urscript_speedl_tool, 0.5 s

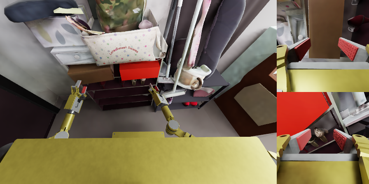R 120 627 476, -25 16 96, 80 60 10, 60. L -407 536 425, 6 -10 99, -1 99 10, 73. Base. Camera 596, 0 83 55, 100 0 0

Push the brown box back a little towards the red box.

speedl(in_tool([-0.023, 0.000, 0.002, -0.05, -0.02, -0.17]), a=5) # right
rq_move(66) # right
speedl(in_tool([-0.053, -0.004, -0.009, 0.01, -0.01, 0.00]), a=5) # left
rq_move(33) # left
set_base([0.000, 0.000, 0.000])
